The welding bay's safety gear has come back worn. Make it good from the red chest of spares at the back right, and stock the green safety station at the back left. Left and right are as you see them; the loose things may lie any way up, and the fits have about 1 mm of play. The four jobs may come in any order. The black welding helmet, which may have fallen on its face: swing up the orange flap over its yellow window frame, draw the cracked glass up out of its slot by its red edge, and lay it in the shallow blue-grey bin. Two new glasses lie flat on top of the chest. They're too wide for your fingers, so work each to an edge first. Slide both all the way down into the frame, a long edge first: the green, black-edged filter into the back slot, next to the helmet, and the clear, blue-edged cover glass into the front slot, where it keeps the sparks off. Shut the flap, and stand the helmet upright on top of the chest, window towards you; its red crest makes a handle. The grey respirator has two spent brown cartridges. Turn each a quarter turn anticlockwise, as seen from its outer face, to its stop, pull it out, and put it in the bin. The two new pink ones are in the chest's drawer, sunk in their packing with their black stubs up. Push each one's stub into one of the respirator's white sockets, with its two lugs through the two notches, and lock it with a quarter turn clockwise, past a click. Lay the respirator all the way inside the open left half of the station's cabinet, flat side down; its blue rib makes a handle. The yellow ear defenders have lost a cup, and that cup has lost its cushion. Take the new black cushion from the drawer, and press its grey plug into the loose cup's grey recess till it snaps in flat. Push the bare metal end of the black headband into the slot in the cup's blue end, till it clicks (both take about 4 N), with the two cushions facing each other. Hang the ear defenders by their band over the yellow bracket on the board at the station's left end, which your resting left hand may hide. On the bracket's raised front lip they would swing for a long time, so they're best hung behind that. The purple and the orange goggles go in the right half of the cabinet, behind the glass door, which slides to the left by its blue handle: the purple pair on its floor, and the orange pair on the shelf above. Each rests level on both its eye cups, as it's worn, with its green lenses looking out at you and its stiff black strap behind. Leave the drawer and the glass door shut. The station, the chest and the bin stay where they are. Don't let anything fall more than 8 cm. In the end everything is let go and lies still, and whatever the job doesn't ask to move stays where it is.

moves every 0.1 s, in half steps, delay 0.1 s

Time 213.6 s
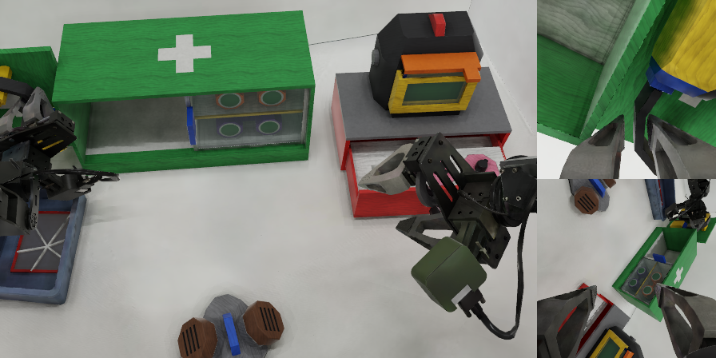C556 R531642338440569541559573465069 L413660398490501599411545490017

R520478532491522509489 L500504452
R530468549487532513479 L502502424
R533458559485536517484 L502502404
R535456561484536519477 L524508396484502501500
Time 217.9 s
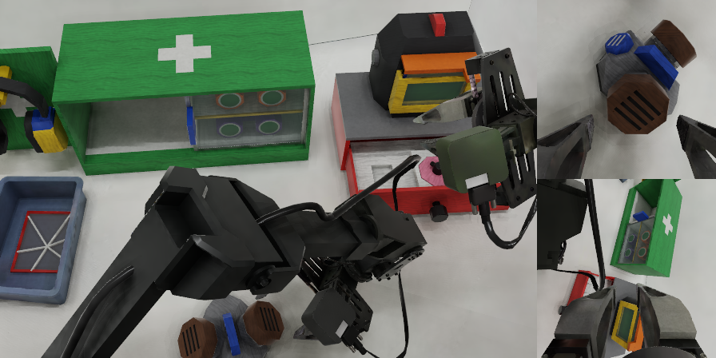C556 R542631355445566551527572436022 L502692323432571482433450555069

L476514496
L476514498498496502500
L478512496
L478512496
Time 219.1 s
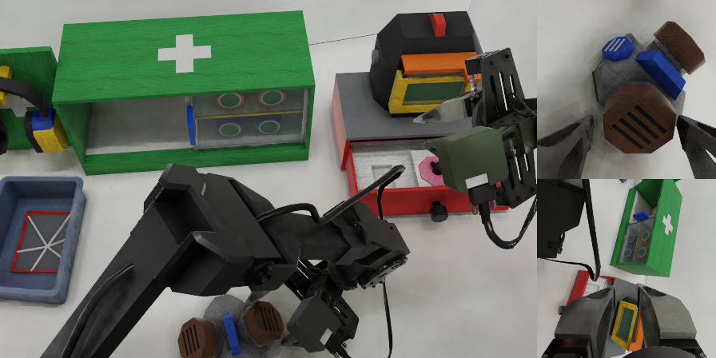C556 R542631355445566551527572436022 L498695322432571481433451555069

L494502500500498502460
L498502498500498500460
L500500500500498500460
L498500500500500502460
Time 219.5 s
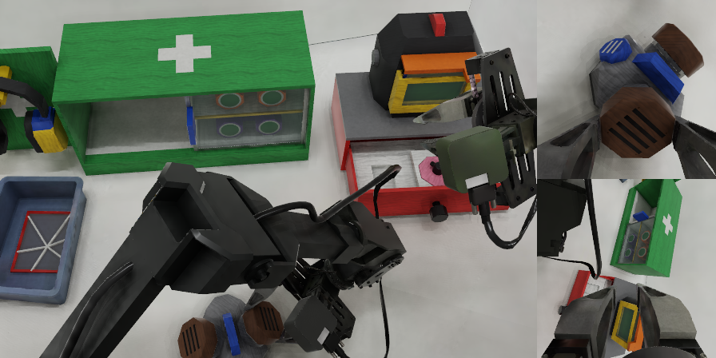C556 R542631355445566551527572436022 L497695322432571480433450555056

L500500500500500500460
L500500500500500500460
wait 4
L500480500
L500462500
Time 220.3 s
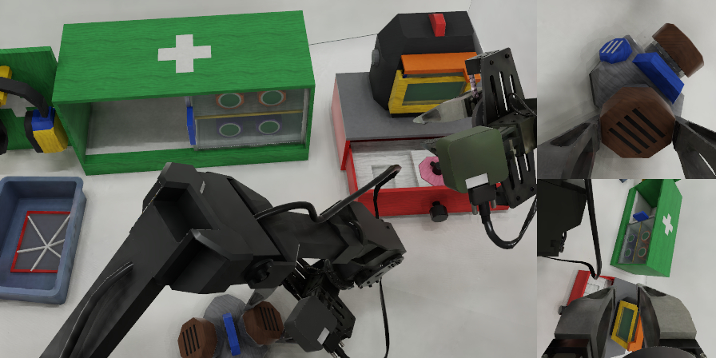C556 R542631355445566551527572436022 L497695322432570480433450555056

L508446507499484484490
L519434516501470466490
R492516477500496502500 L530426526504452446490
R484534455500492502500 L536424533505440434490
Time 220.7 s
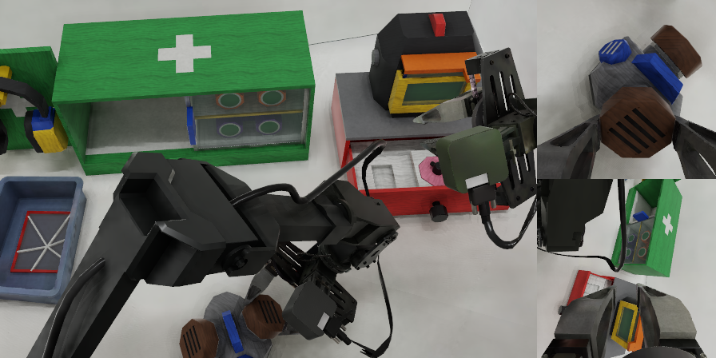C556 R541631354445566551527572436022 L498687323446579470419461543056

R479570436492488499508 L545420538508434428490
R478596428486486495508 L551418542510430427490
R485606435481488490507 L555420544512428429490
R488610443475488488500 L562420551512428429490
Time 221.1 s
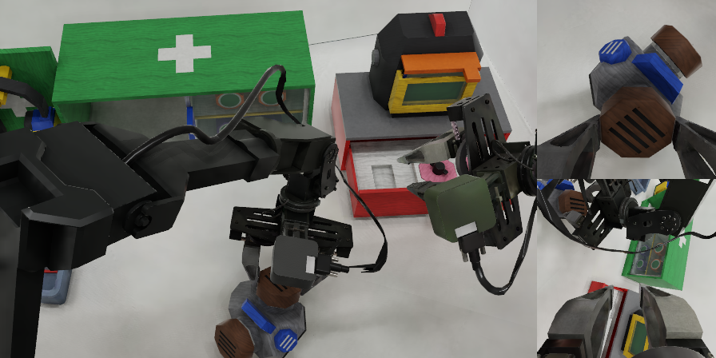C556 R537643343442569543532569435030 L505675330498592461400498501056

R493592457477492488500 L572424558511426433490
R497574466481494488500 L575430566511422435490
R500544478489496493500 L581436571509424440490
R503526486494498496500 L582438577506426444490
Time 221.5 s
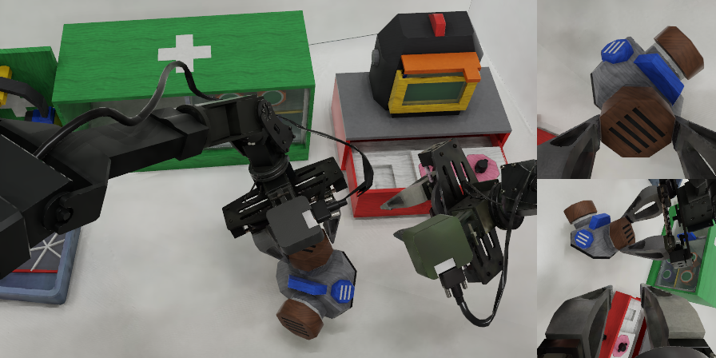C556 R535655338444576533539560430031 L516666340546586477416534458056

R505514492 L571446564505440456490
R505514490 L558450551505454466490
R505512490 L536462529504474478490
R505512490 L523470514503490488490
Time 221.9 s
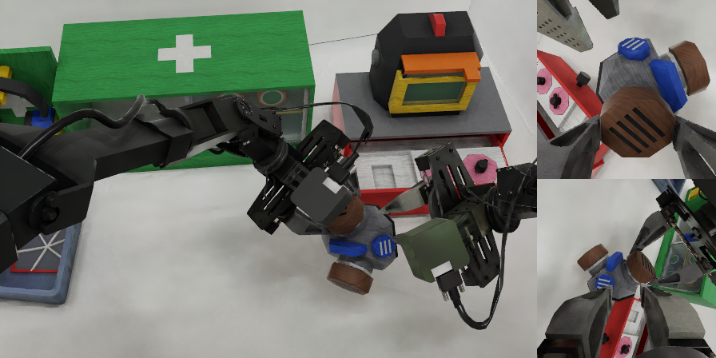C556 R536656338444576533539559430031 L524662349565575494439548437056

R505508492 L514474505505496492490
R502504496 L514476503504498494490
R502504498 L514476505504498494490
L514474503504500494490
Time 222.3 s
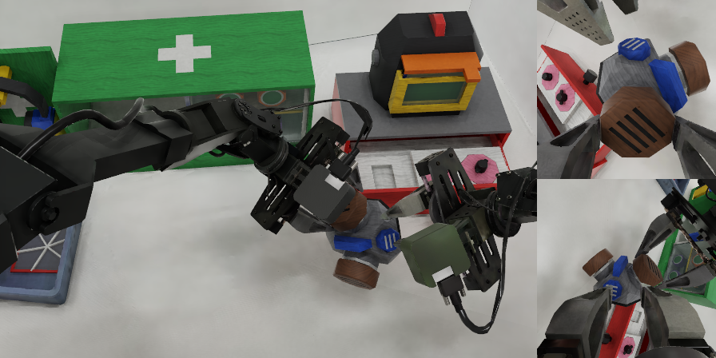C556 R536657337445577533540559429031 L525661350566575495440549436056

L512478503
L510486503
L506490504
L504492504
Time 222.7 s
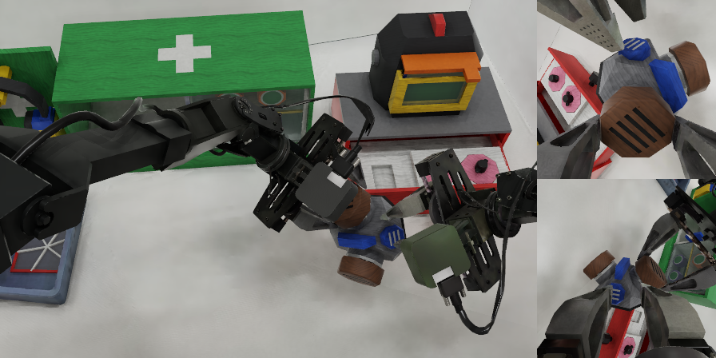C556 R536657337445577532540559429031 L526659349567574496441550437056

L502496504
hold
hold
hold
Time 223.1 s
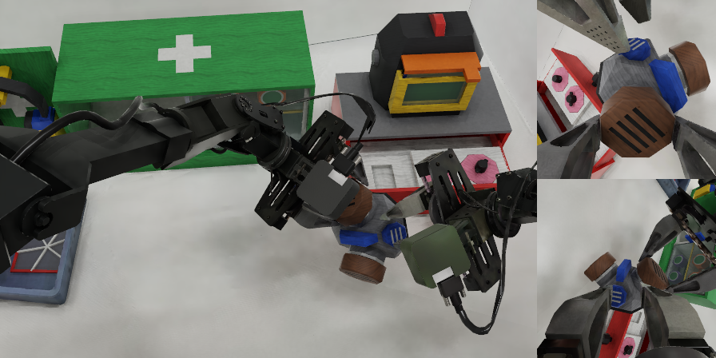C556 R536657337445577532540559430031 L526659350568573496441551437056

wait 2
R492514503500502506500
R485526507501504510500
R487524509501506510500
R489520509499506508500
R489518509
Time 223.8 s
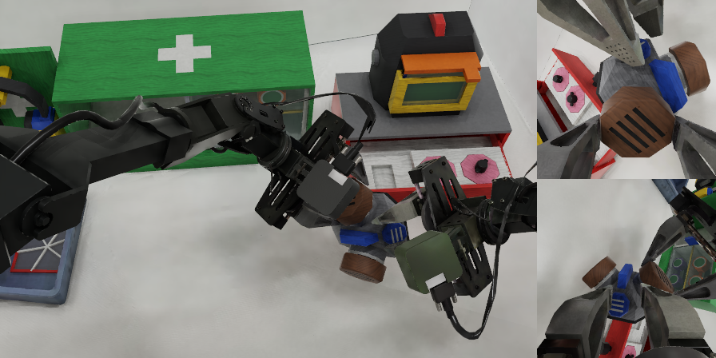C556 R533661338441574533537561430031 L526659350568573496441551437056

R489516507
R490514505
R492508501
R492508501500500500490
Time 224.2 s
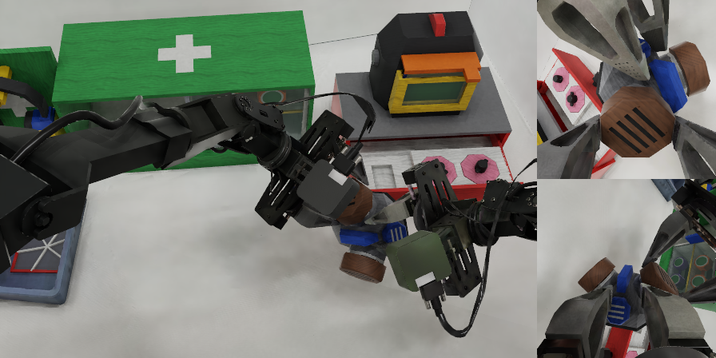C556 R532664339441573533535561429031 L526659350568573496441551437056

R490508503500500500490
R490510503500500500493
R492506505 L504498498
R494502506 L502500496
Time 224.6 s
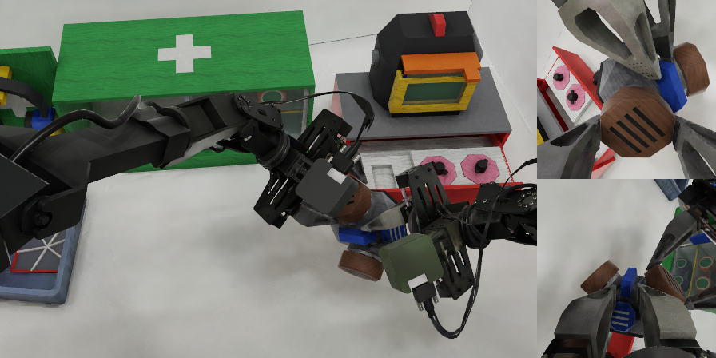C556 R531666339441574533536560429022 L526659351568573497441551437056

R496496504 L502500496
R498496502 L502502496
R498494504 L502500496
R498494504 L502500496
R498494504 L502500496
R498494502502500500478 L502500496
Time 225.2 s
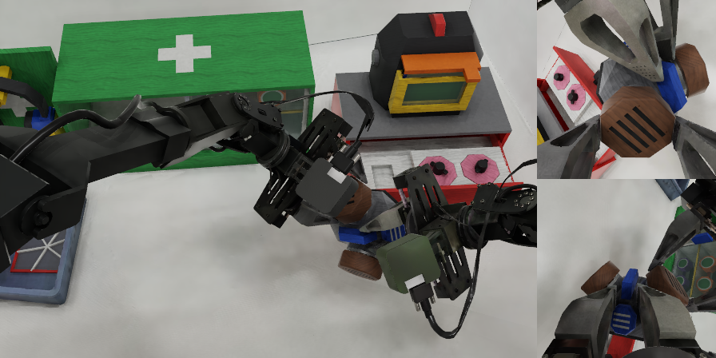C556 R531666339441574533536560428022 L526659351568573497441551437056

R498494502502500500478 L502500496
R498496502502500500488 L502502496
R498498502500500502488 L502500496
R498498502500500502488 L502500496
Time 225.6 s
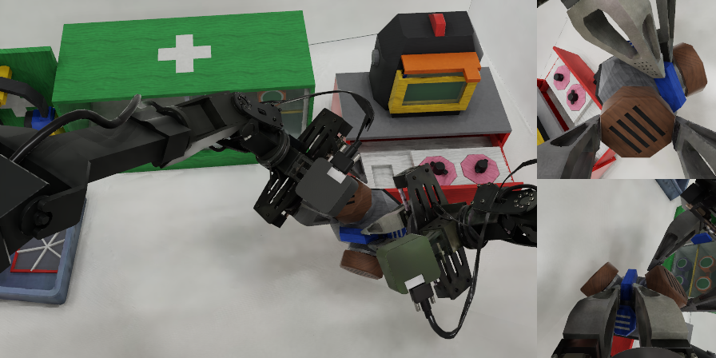C556 R530666339441574533536560429013 L526658351568573497441551437056

L502502496
L502504494
L502504496
L502504494
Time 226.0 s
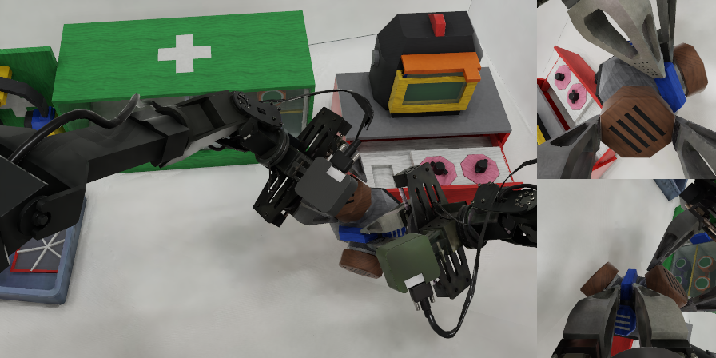C556 R530666339441574534535561429013 L526658351568573497442551437056

L502504494
L504502494
L504502494
L504502494
L504502496482482499490
L504502494466464499490
L504502494454448498490
L504502494450442496490
L503502492448440496490
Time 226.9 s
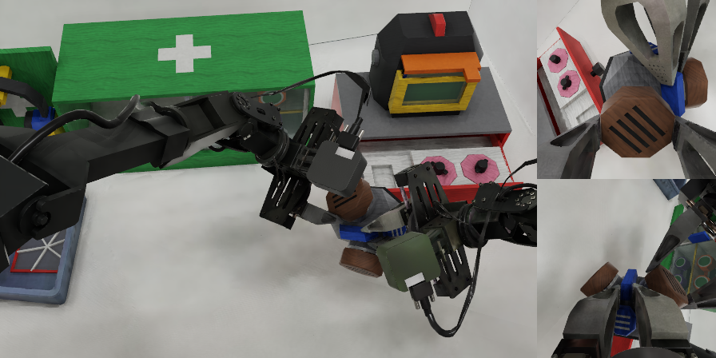C556 R531666340441573534535561429013 L526658351569572498463533413056

L503502492448440498490
R496500498 L501502492448440498490
L502498494450442498490
R496498498 L501498492450442498490
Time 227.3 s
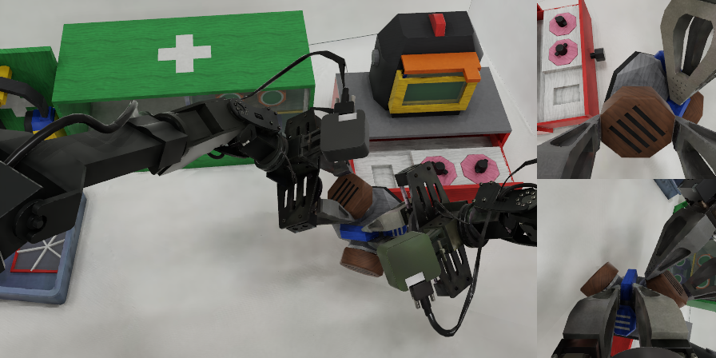C556 R531666340441573534535561429013 L525659351570571501501501400056

R496498498 L500496496452442498490
R496498498 L500496496456446499490
L500496496460450499490
R498502498 L498496496472466498490
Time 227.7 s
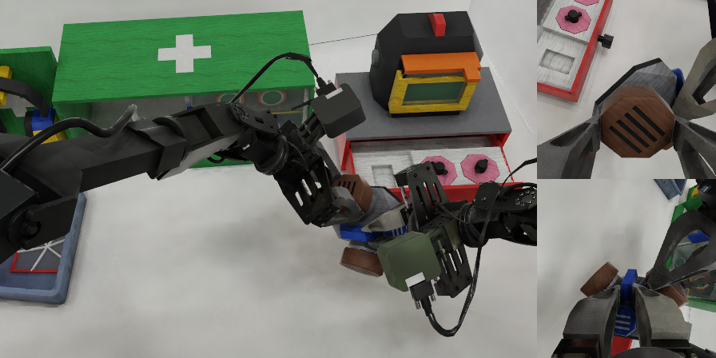C556 R531666340441573534535561429013 L525659351569572504534472410056

R498500498 L500492498484478499490
R498502496 L502488500490484497490
L502488500492486497490
L502486500492486497490
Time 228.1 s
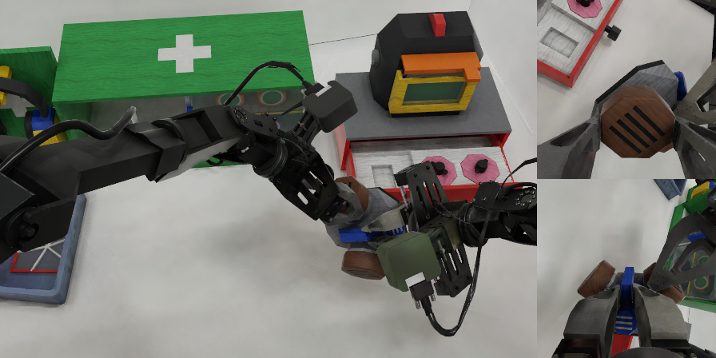C556 R531666340441573534535561429013 L524660350568573505543465417056

L502484500490486495490
R498502496 L504484500494490496490
L506482502498492496490
L500476504500494496490
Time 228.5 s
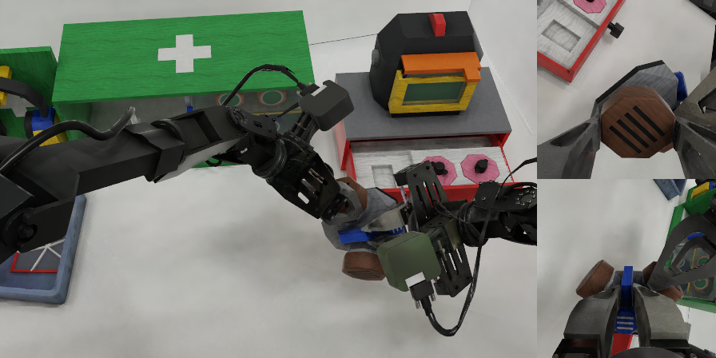C556 R531666340441573534535561429012 L524660350568573505546462420056

R498502496 L496472504500496496490
R498502496 L492468503
R500504496 L490466501502498496490
R504506498 L494470504504498496490
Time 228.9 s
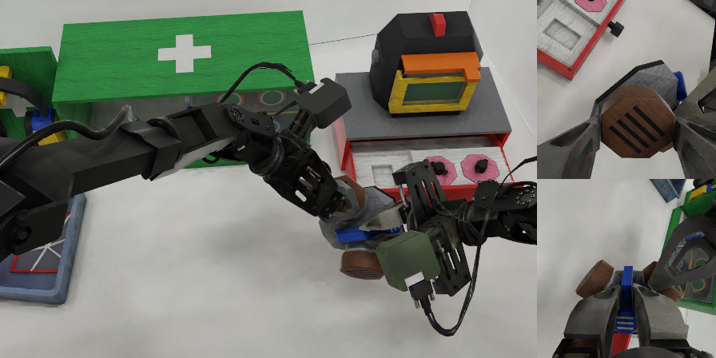C556 R529664340440572534536562430012 L522659350568574504546462420056

R508510499 L498474504504496494490
R510512497 L500476504502496494490
R510512497 L502478502502498494490
R510510499 L502478504502498496490
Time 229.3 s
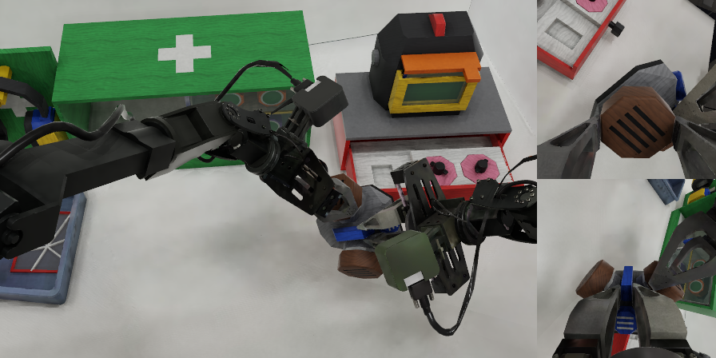C556 R529664340439572534536563431012 L522658350568573505547462420056

R510512499 L502478506502498496490
R510512499496504496490 L502478504504498496490
R510514497496504496490 L504482504
R512516495496504496490 L504486500
R512518495494504498490 L506486502
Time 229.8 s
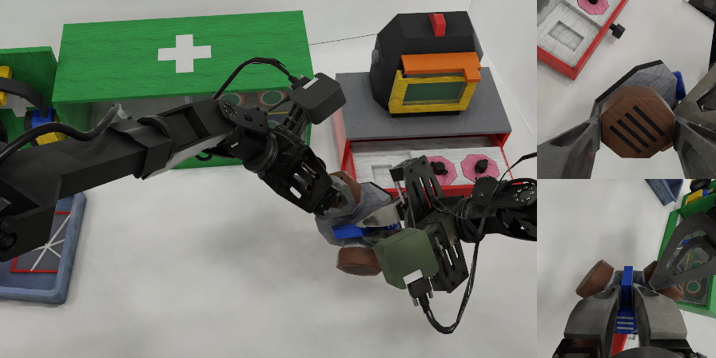C556 R528663340439572534536563431012 L521657350568573506547463420056

R512518495494504498490 L506488500
R514520495494504496490 L506488500
R515520493494504496490 L506488500
R512520495494504496490 L506490500
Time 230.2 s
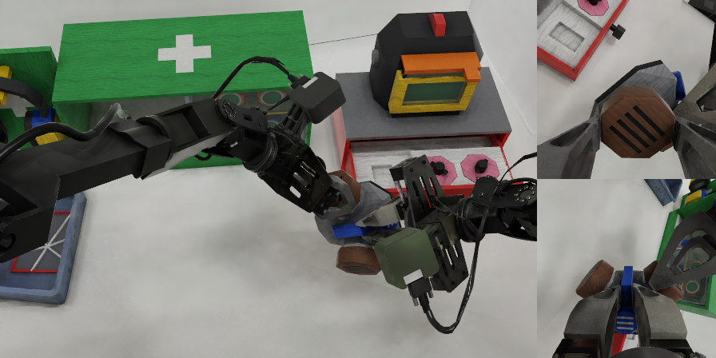C556 R528663341439572534536563432012 L521657351568573506547463420056

R513520493494506498490 L516498499498498496490
R513520493494506498490 L524504500496496496490
R513520493494504496490 L530508498494494496490
R513522491494502496490 L527512494494496498490
R511520489494502496490 L525510492496502498490
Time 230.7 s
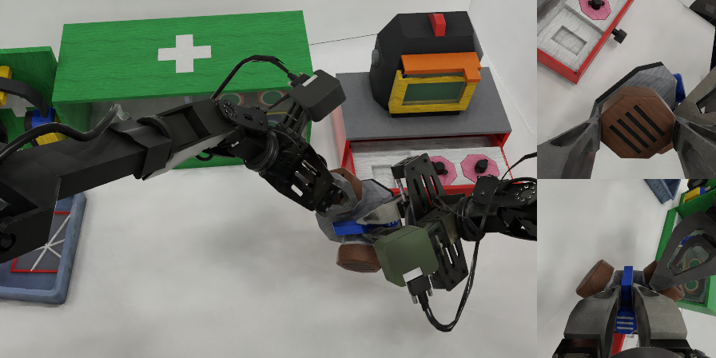C556 R529663342440571536535564431012 L522656352569572508548463420056

R509520487494502496490 L521512492500506498490
R511522487492502495490 L521510492502510498490
R509522487492502497490 L519510491504512500490
R509522485492500497490 L517512491504514500490
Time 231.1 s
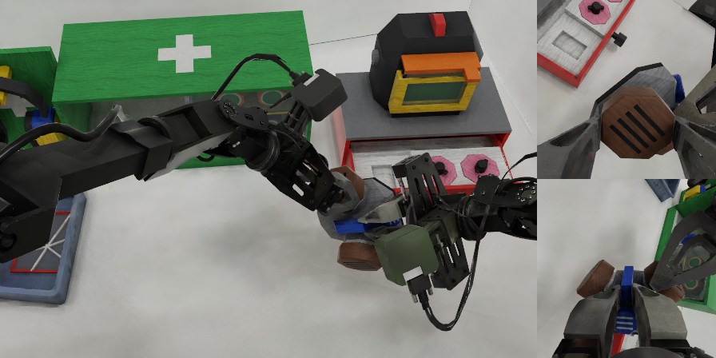C556 R529663342440571536534564431013 L522656352569571509546465419056

R507520485492500497490 L517512489506516500490
R509522487494500496490 L517512489504514500490
R509522485494500496490 L515514491500510502490
R507520487494500496490 L511508491496506502490
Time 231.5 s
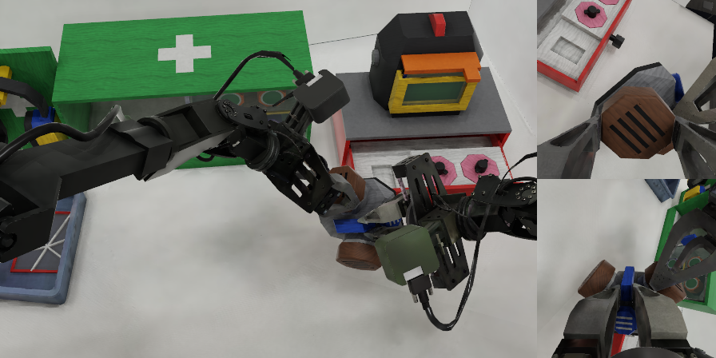C556 R529663342440571536534564431013 L522656352570571508543468416056

R509522487494500496490 L507504491494502502490
R509520487494502496490 L503500490494500502490
R509520489494502498490 L501494492494500502490
R511520491494502498490 L500492494
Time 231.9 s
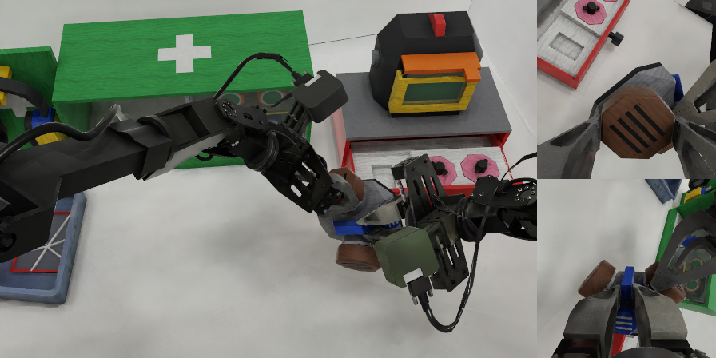C556 R529663341439571535535564431013 L522656351569572507544465417056

R513520493494502496490 L502496494
R515522493492504495490 L506496496
R515522493492506495490 L506496496
R515522493494506496490 L506496498
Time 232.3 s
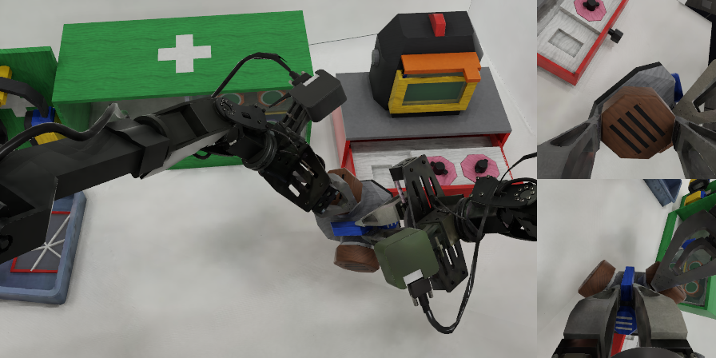C556 R528663341439571534536564432013 L521655351569572506544465418056

R515522493494504496490 L506496498
R515522493494504496490 L506494498
R515522493492504495490 L506496498
R514522495494504496490 L508496497
R517522493494506496490 L517504493
R515522493494504496490 L523510494
R515522493494504496490 L527516490500500500490
R515522491492504495490 L525516488
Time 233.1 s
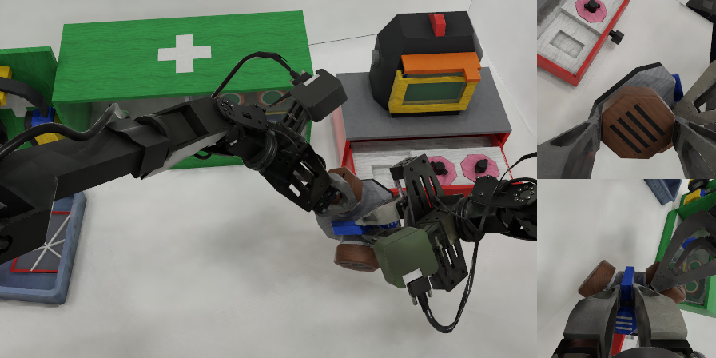C556 R529663341439571535535564432013 L522655351569572508545466417056

R513522489492502495490 L523516486494498500490
R511522489492502495490 L519516483488494499490
R509520489494502498490 L519514485484490499490
R509520489494502498490 L519514485482488499490
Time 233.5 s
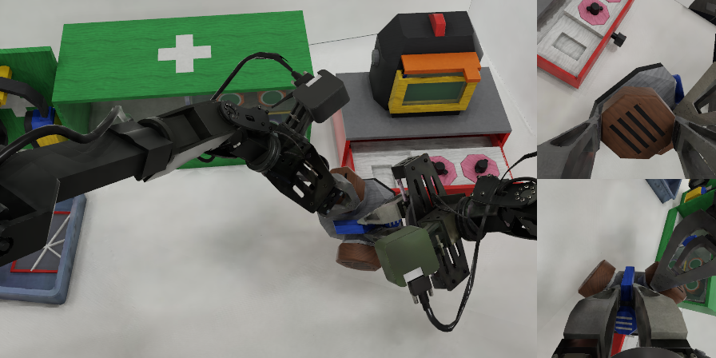C556 R529663341440571536535564431013 L522656352569572510548465419056

R509522487494502498490 L517514485482488499490
R509522487494502496490 L517512483482488499490
R509522487492500495490 L517512483486494499490
R507522485492500495490 L519512483490498499490
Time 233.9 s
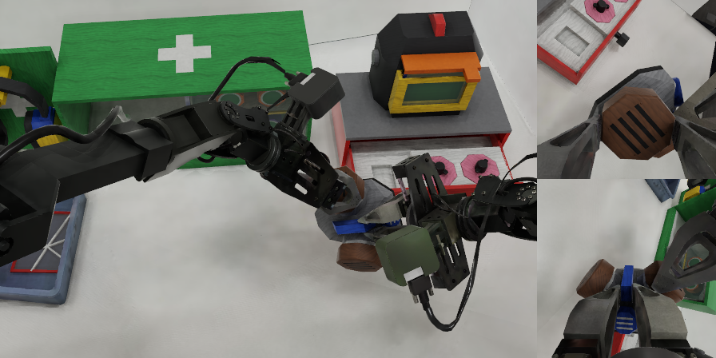C556 R529663342440571536535564431013 L522656352569572510553460425056

R507520487492500497490 L511508485494502500490
R507520489494502498490 L507502487496504500490
R507520489492502497490 L503496486498506500490
R509520487494502496490 L499492486502508500490
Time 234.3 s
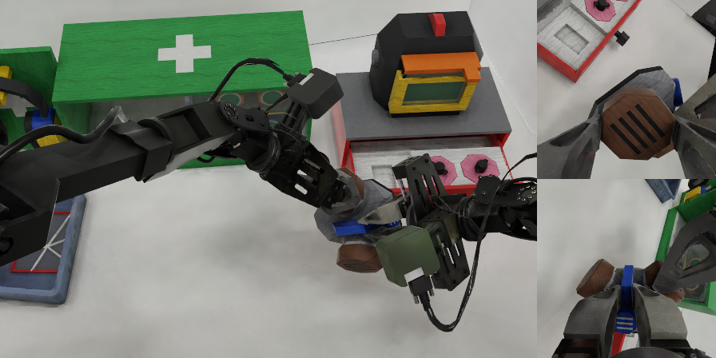C556 R529663341439571535535564431013 L522656351569572509552459425056

R509520489494502496490 L501490488502508500490
R511518491494502496490 L503492490502506500490
R513520493492504495490 L507494491
R513520493492504497490 L507492492
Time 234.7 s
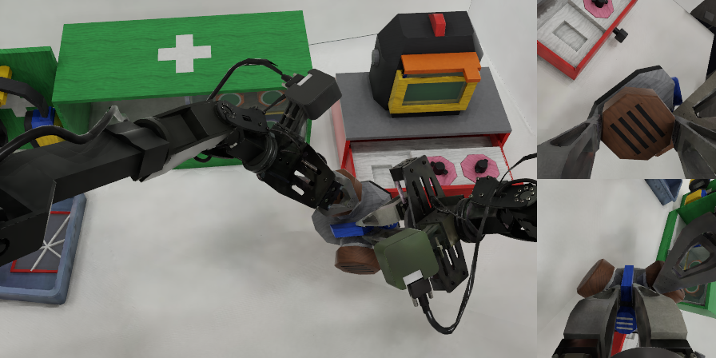C556 R528663341439572535536564432013 L521656351569572508552459425056

R513520493494504498490 L507494492
R515522493494504496490 L507494492
R515522493494504496490 L507496492
R515522493494504496490 L507496491
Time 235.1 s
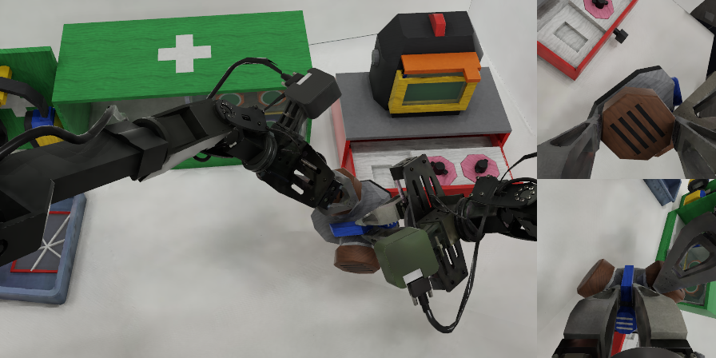C556 R528663341439571535535564432013 L521655351569572509552460425056

R515522491492504495490 L509502491
R515522493494504496490 L509508491502506500490
R515522493494504496490 L511510491502508500490
R515522493494504496490 L513514491502506500490
R515522491494504496490 L513520489500506500490
R515522491494504496490 L513524489500506500490
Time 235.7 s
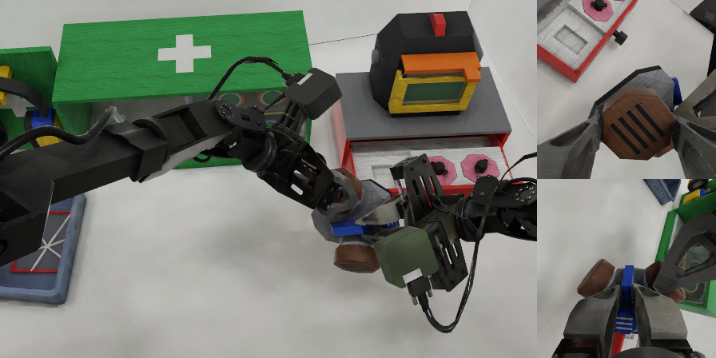C556 R528663341439571535535564432013 L521655351570571510551461423056

R515524489492502495490 L513524487498506502490
R513522489492502495490 L511524487496506502490
R513522489492502495490 L511524487496506504490
R513522489492502495490 L511522487496506504490
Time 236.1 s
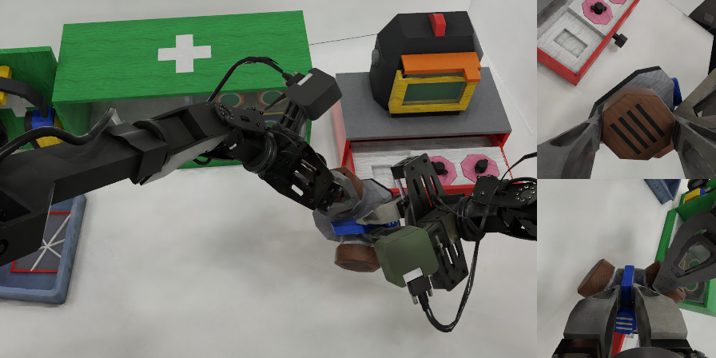C556 R529663341439571535535564432013 L522655351570571510550461423056

R511522489492504495490 L511522487496506504490
R511522491494504498490 L509522489496506502490
R511520491494502498490 L509522489496506502490
R513520491494502496490 L509520489496504504490
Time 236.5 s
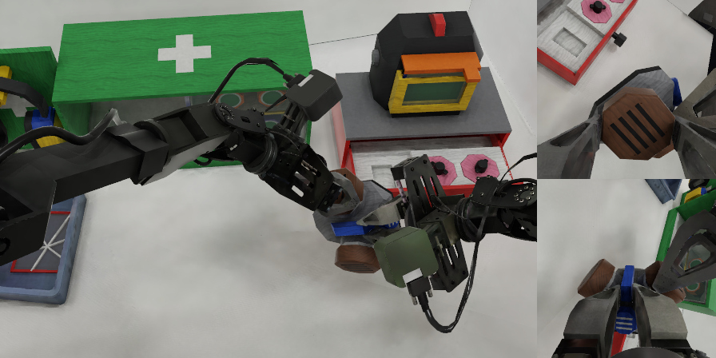C556 R529663341440571535535563431013 L522656351570571510550461422056

R511518491494502496490 L509518489496504504490
R511518493494502498490 L507518489498504504490
R509516493494502498490 L507516489498506504490
R511516493494504498490 L509516491
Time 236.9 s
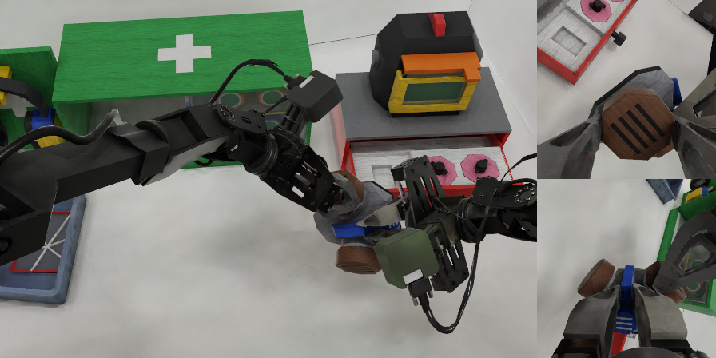C556 R529663341440572535536563431013 L522656351570571509550461423056

R511518491494502498490 L507518489498504502490
R511516493494504498490 L509516491
R511516493494502498490 L505522492
R509516493494502496490 L500530494
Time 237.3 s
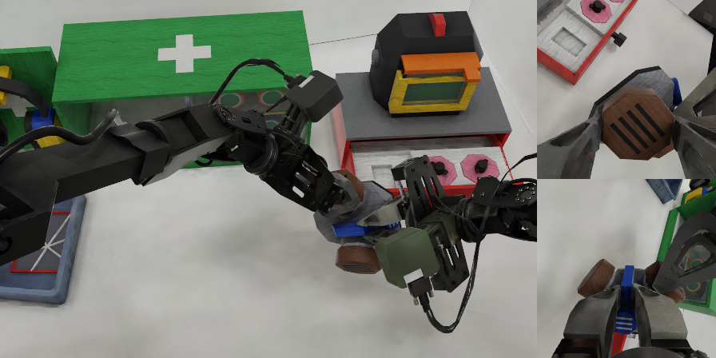C556 R529663341440572535535563431013 L522656351570570510549461422056

R509516493496502496490 L500528494496502504490
R509516491 L496532496496502504490
R507514492 L494536498496502506490
R505514490 L494538498496502506490
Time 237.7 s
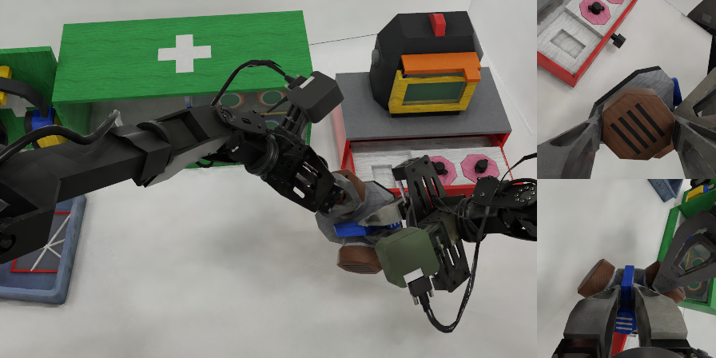C556 R530664341440572535535563431013 L523656351571570509549461422056

R507514491 L490540497496502506490
R505512490 L488544499496502506490
R503510490 L488546499496502506490
R503510490 L486544497495502508490
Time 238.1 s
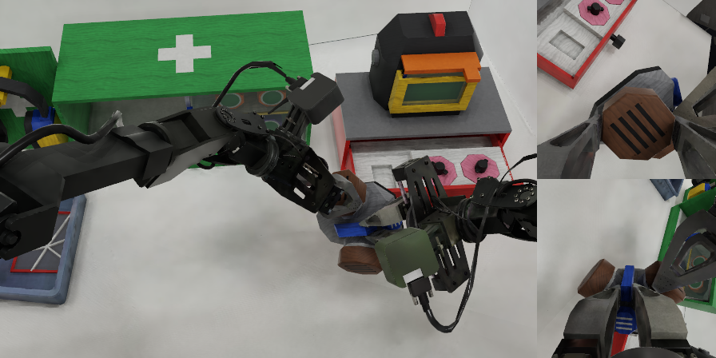C556 R530664341441573535535562430013 L523657352572569509548461421056

R503510488 L484542497495502508490
R503508488 L484540497495500508490
R503508488 L484540497495500508490
R503508488 L484540499493500508490
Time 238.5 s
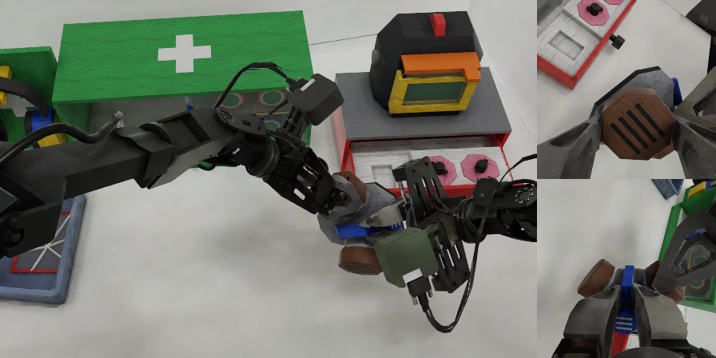C556 R530665341441573535535562430013 L523657352572569509548461421056

R503508490 L486538497495500508490
R503508488 L484540497495500510490
R503508490 L484540497495500510490
R503508490 L484538499495500508490
R501506492 L484534499495500508490
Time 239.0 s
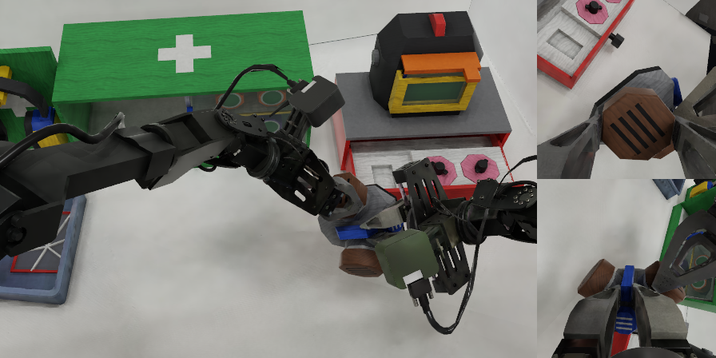C556 R530665340441573534535561429013 L523659351572569508547460422056

R500502496 L484526503498500506490
L486518503
L488514505
L487510507
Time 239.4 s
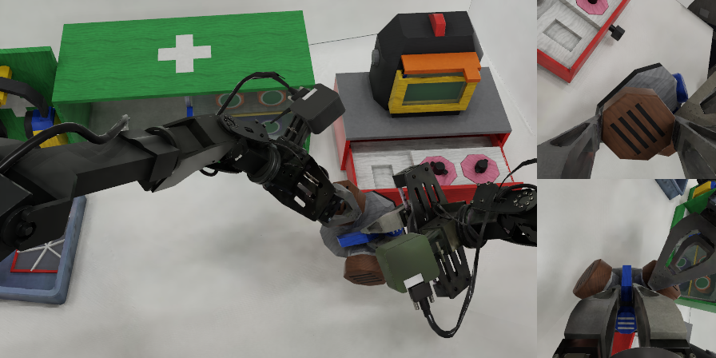C556 R531666340442574534536561429012 L523661350571570506547459422056

L487510507
L494504504494496496490
L498498500491494489490
L496496502489490491490
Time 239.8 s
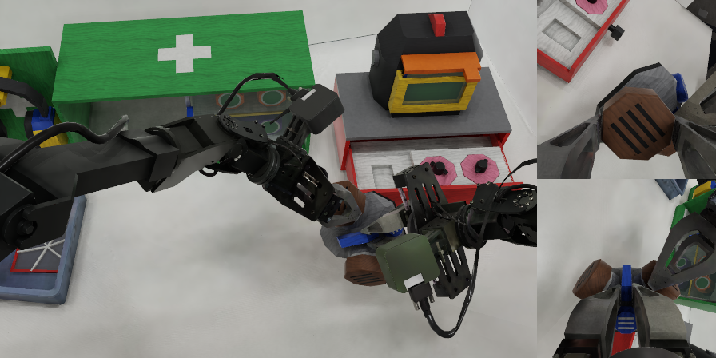C556 R530666340442574534536561429012 L523661350572569506547457423056

L492492501488488495490
L492492505492490497490
L494492506496494500490
L490488503
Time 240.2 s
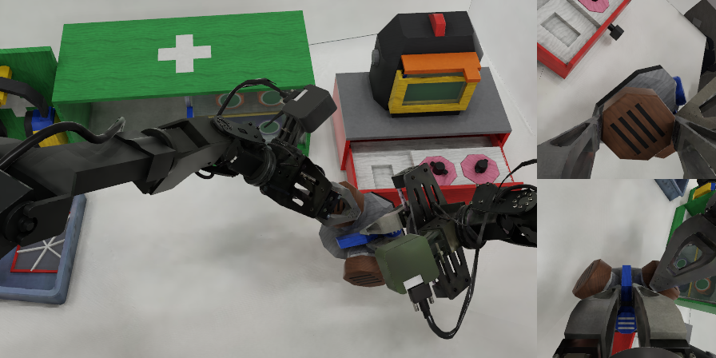C556 R530666339441574533536561429012 L523661350573568505550452428056

L486480505502500498490
L481476507504502498490
R502500504 L479474508
L483478507
